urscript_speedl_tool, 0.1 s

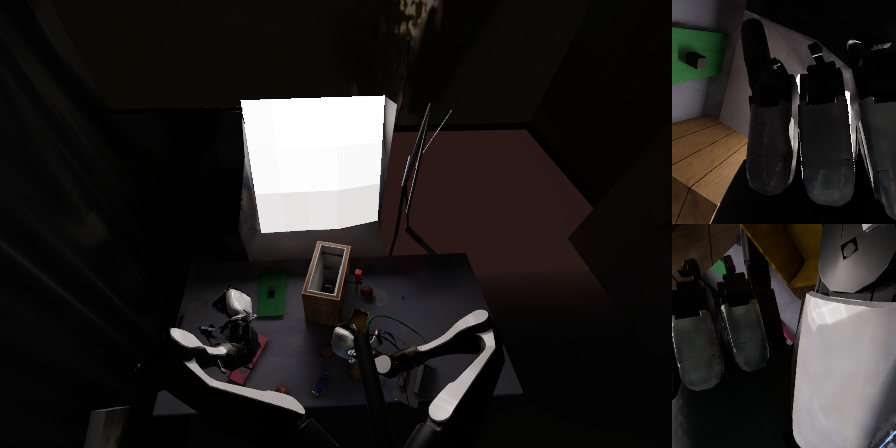R 70 1107 458, 17 86 47, 94 1 -35, 63, tips 15 114 75, 16 26 82, 19 75 9, 38 72 0, 53 70 -9. L -357 962 464, -35 91 22, 1 -23 97, 64, tips 26 -118 71, 27 -29 75, 21 -77 4, 37 -74 -6, 52 -73 -17. Camera 1165, 1 74 67, 100 -1 0

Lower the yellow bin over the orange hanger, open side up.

speedl(in_tool([-0.033, 0.000, 0.059, 0.00, 0.00, 0.00]), a=5) # right
rq_move(203) # right
set_thumb([0.000, 0.000, 0.000]) # right
set_index([0.000, 0.000, 0.000]) # right
set_middle([0.000, 0.000, 0.000]) # right
set_ring([0.000, 0.000, 0.000]) # right
set_little([0.000, 0.000, 0.000]) # right
speedl(in_tool([0.000, 0.000, 0.000, 0.00, 0.00, 0.00]), a=5) # left
rq_move(90) # left
set_thumb([0.000, 0.000, 0.000]) # left
set_index([0.000, 0.000, 0.000]) # left
set_middle([0.000, 0.000, 0.000]) # left
set_ring([0.000, 0.000, 0.000]) # left
set_little([0.000, 0.000, 0.000]) # left
